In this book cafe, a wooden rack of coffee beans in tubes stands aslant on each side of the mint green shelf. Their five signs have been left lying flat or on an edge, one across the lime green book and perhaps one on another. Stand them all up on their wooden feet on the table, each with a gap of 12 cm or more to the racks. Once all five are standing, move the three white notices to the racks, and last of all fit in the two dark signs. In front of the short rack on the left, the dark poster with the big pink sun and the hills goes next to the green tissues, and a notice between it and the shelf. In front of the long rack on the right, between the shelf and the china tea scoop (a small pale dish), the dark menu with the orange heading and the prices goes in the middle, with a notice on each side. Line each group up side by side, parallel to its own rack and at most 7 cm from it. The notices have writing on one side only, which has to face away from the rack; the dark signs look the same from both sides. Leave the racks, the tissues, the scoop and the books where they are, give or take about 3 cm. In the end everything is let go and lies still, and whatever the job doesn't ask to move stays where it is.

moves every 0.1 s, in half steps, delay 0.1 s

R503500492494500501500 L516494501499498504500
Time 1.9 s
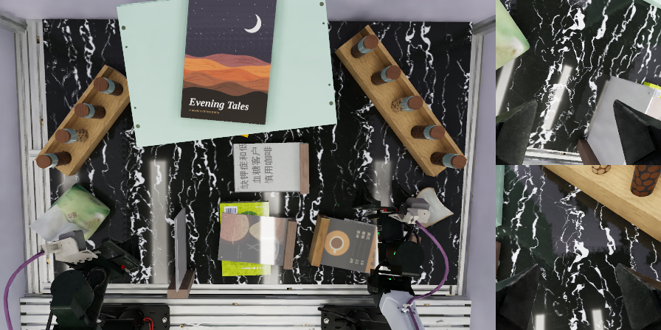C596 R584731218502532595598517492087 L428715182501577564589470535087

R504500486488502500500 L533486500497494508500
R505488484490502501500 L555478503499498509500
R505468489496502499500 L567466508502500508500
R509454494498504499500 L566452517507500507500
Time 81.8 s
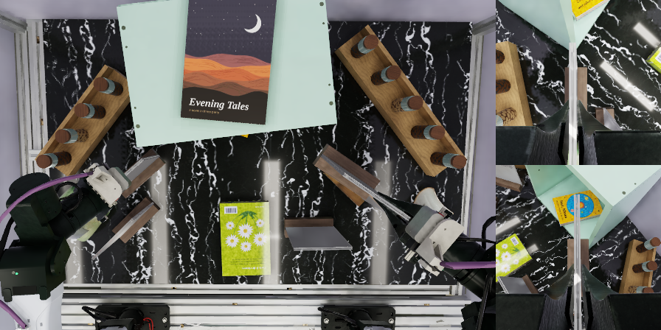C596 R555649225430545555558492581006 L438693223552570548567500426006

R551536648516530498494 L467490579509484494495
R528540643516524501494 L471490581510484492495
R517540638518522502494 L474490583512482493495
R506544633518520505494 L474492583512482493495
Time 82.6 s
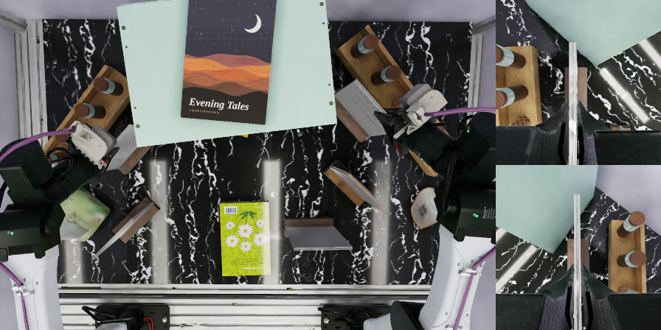C596 R563685260443554562575504566006 L433697239549569553576496435006

R478544603524510504494 L482490586519488500495
R484528571522506503494 L484508564514490500495
R488514544521504502494 L490524541507492500495
R492478531522502503494 L491518528506494499495
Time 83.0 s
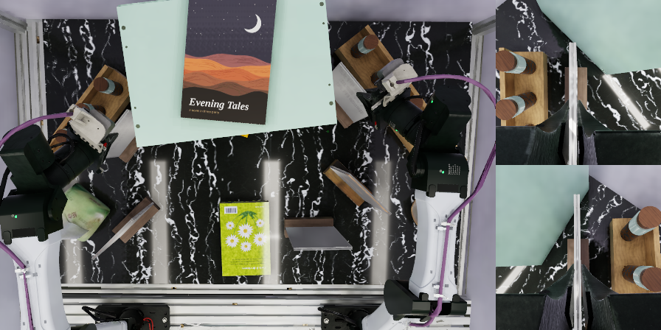C596 R560704270445557561577507563006 L432700246547568556579498438006

R493462522521502502494 L493514522506496499495
R497458512514502500494 L490508519506496499495
R496458509513502499494 L490504522507496500495
R496458509513502499494 L491502521507496500495
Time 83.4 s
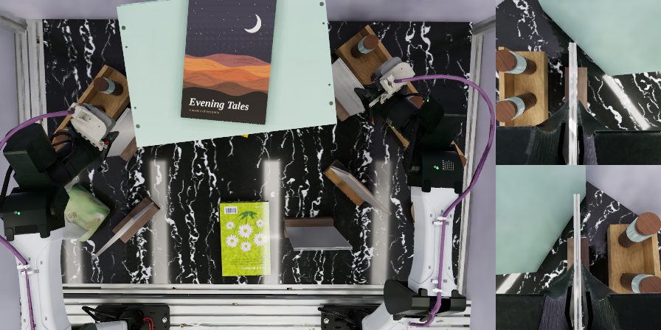C596 R560706272444554563577506563006 L432702246546568557579497439006

R496458509513502499494 L494500520506496499495
R497458508513502499494 L493500517506498499495
R497460508513502499494 L496502514
R497460508513502499494 L496504509
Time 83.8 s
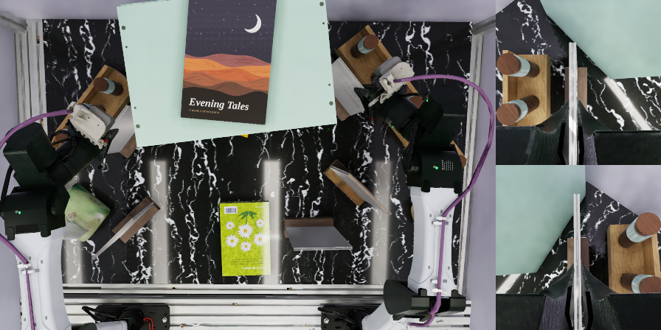C596 R560706272445554564578506563006 L432701248546567559579499439006

R498460506512500500494 L497504505
R499462504512500500494
R501462503512500500494
R501464503510500499494 L497496498
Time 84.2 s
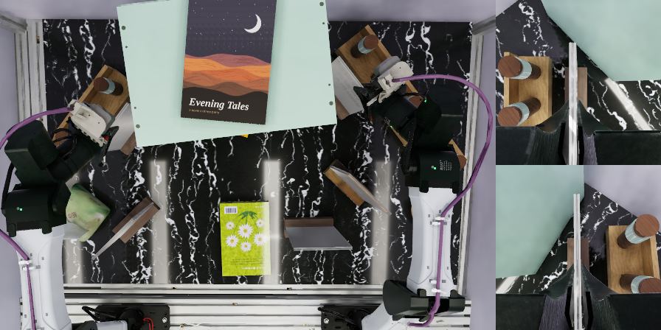C596 R560705272446554565578505562006 L432702249546566559580499439006

R501472503507498500494 L498496499
R499486504 L498496499
R499498504
R501502503
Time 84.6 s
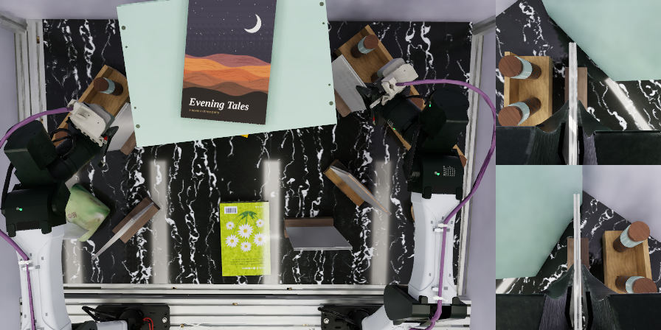C596 R560701273446551567578502562006 L431702249546566559580499440006

R501506503
R500512500
R500516500
R499518497
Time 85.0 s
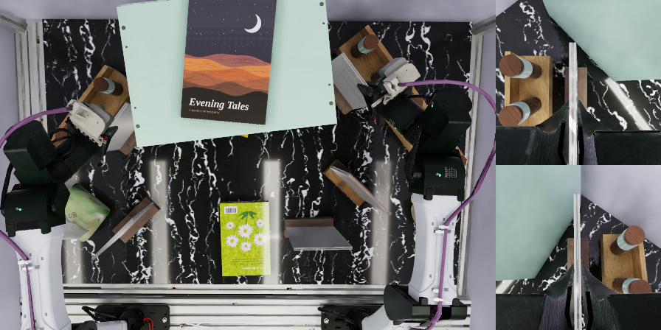C596 R560698273446550568578501562006 L431702249546566559580499440006

R499520497
R499522497
R499520497
R500518500
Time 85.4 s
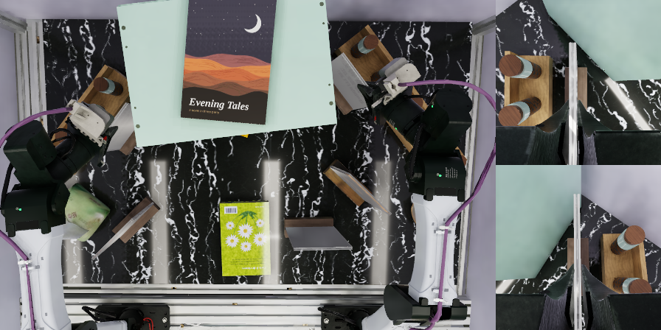C596 R560698273446550568578501562006 L431702249546566559580499440006

R500516500
R500516500 L500496500
R502510501 L502496501
hold
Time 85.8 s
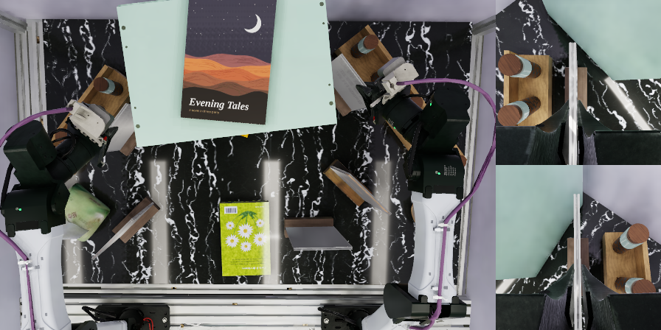C596 R559700273445551567578502562006 L431702249546567559580498440006

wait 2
R497510508 L499506509
R496522517 L499516516504500501495
R495528523 L498524521
R494528527 L499532523
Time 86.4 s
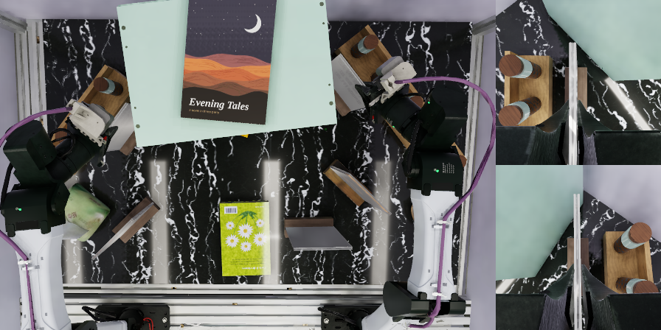C596 R559702273445551566578503563006 L431702249546567559580499440006

R492514533507502500494 L499538523
R490502537510502499494 L499544523
R491508528507502500494 L500546512497500501495
R491516518503502499494 L501544506496500499495
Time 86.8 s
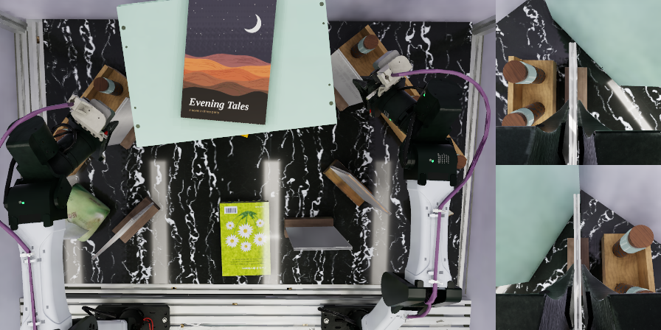C596 R559706276445551566578503563006 L431704252546565560580500440006

R493514507500502500536 L502536501496500499537
R492514504498502499536 L501530498497500501537
R491520499496502499531 L503538488491502499532
R489528491491500499500 L505548470481502500500
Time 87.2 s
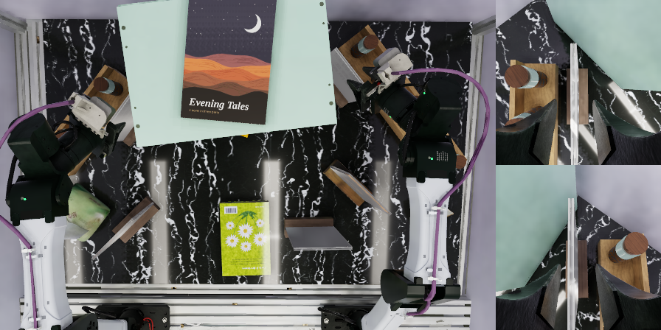C596 R559706279444549567577501563040 L431705254546564561579501439041

R499512473487500498500 L497530453477502499500
R507494459486500500500 L488508437477502499500
R519468438485496497500 L478470431481502500500
R527442422489490495500 L468430431490504501500
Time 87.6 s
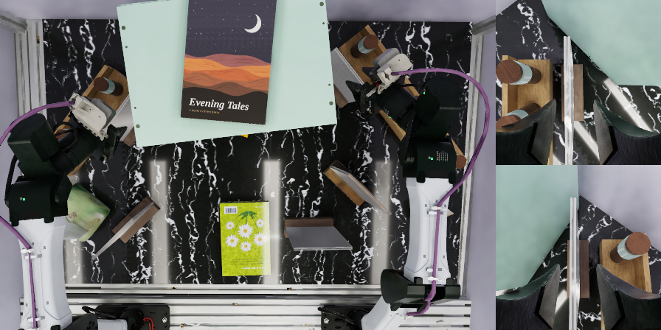C596 R559706278443549566577502564041 L431706251548566558579496439042

R527414389493480493500 L465398422499506504500
R530398367498472489500 L469386405507508504500
R513416341496464488500 L479416383502510504500
R495446325492456487500 L489448371498512503500
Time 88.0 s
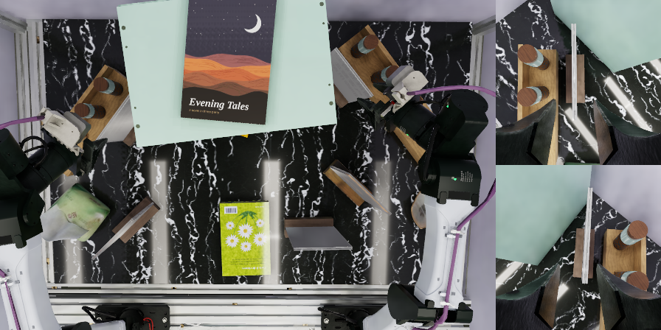C596 R562697269440551562572501569041 L425694245547565559579498439042

R479486317485452486500 L498492365491514503500
R471512314483448486500 L503528364483514501500
R470526313480448487500 L505548365481514500500
R469526310482448488500 L506550367481512500500
